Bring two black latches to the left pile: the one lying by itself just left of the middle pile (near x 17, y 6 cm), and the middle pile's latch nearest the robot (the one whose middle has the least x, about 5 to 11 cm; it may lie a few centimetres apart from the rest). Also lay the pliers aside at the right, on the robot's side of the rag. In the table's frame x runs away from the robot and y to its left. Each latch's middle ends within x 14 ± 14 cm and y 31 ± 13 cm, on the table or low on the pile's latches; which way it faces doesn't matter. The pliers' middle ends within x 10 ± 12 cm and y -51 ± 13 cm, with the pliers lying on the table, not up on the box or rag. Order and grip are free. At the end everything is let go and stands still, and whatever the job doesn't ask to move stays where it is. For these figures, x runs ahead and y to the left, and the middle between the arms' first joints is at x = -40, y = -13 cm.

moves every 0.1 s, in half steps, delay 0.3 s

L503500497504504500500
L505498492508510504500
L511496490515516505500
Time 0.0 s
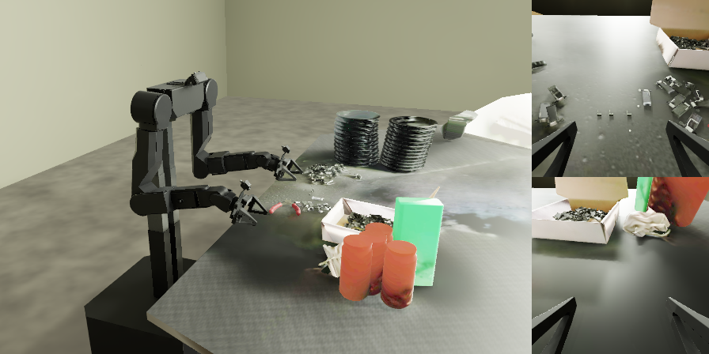C520 R495681633587535467465498406099e379679665 L537679739588533466465498406099e428679793

L520490491520522503500
L523488487522526502495
L522492485523528504495
L522494485524528506494
L525494487526528507500
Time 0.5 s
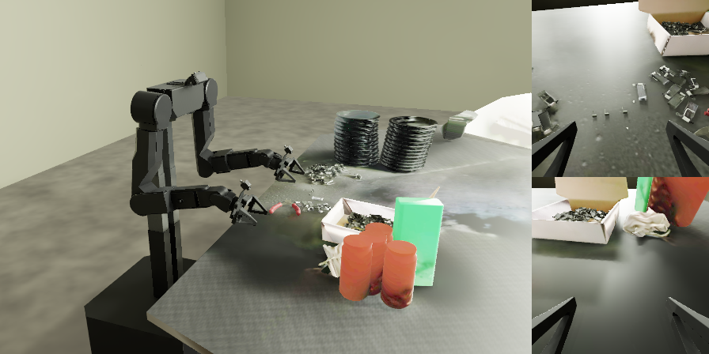C520 R495681633587535467465498406099e379679665 L537679737581542460453506412098e434678796

L523494487526528507500
L523494487525526506500
L524498489525526506495
L523500487524528508495
L524500491526528507495
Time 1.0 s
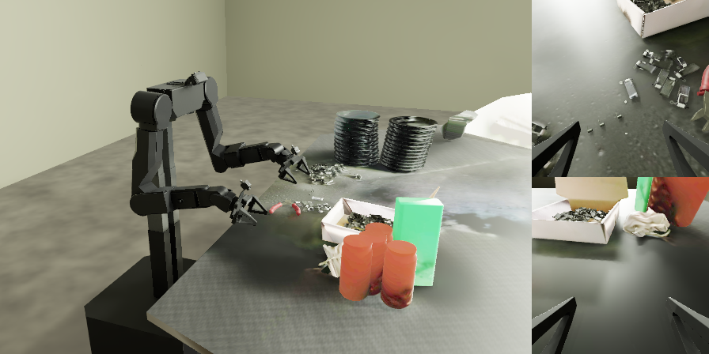C520 R495681633587535467465498406099e379679665 L540679732566557451431519430091e451673804

L525500493526526507500
L523502492526526507500
L525504493526526507500
L525504493526526507495
L526506497526524507495
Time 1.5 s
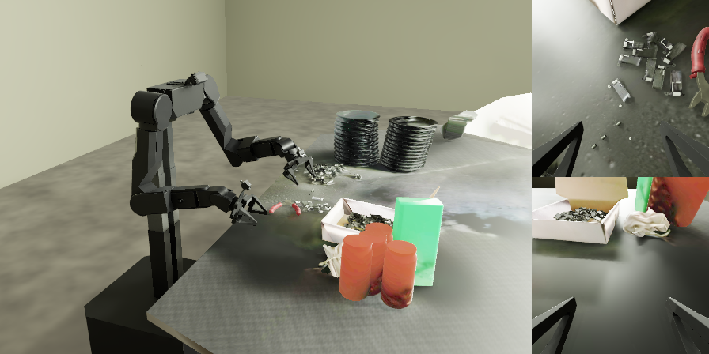C520 R495681633587535467465498406099e379679665 L543680727547573450414526456085e469664806

L524506495527524509494
L524508495527526509500
L526506495527526509500
L525508497527524509500
L523508492525524510495
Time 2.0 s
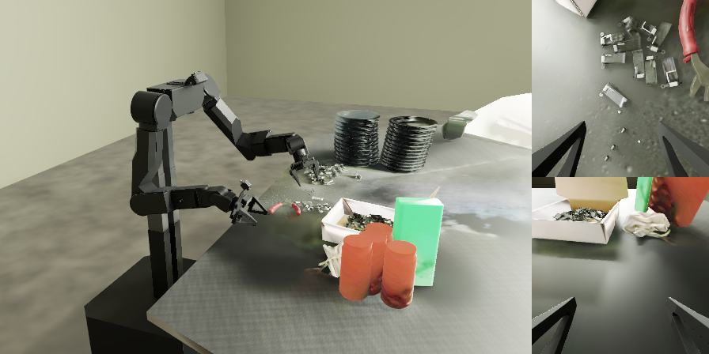C520 R495681633587535467465498406099e379679665 L546681723529586458404526486077e485654802

L519510487525524510495
L514510476523526511495
L510510471524526513500e558432443
L513510476523524511500e553430442
L517506487522520507500
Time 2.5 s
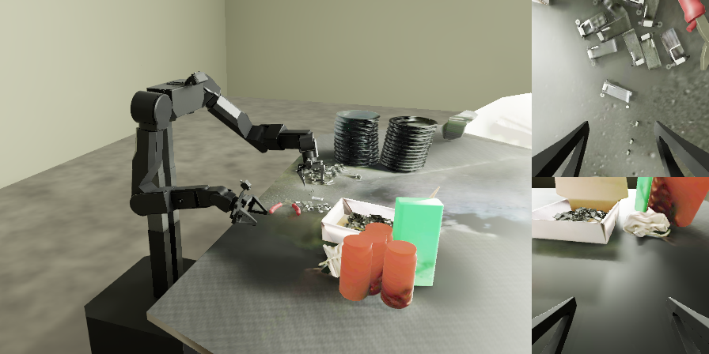C520 R495681633587535467465498406099e379679665 L551684723515596475403519515071e499642794

L512508487517514506500
L508510486517514505495
L507508485515516507495
L508502486510512505500e522450456
L510496488510506503500e520450463
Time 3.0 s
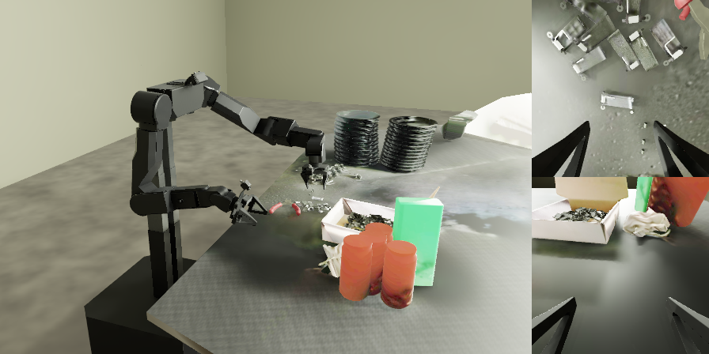C520 R495681633587535467465498406099e379679665 L553686719504599490407507537069e509629782

L510498498513510501500
L508500497507504502500
L500496487
L499496492
L499496492
